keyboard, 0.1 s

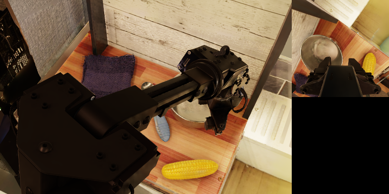R 105 536 317, -1 99 17, 14 17 -98, 37. Camera 615, 0 84 54, 100 0 0

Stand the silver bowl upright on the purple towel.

-
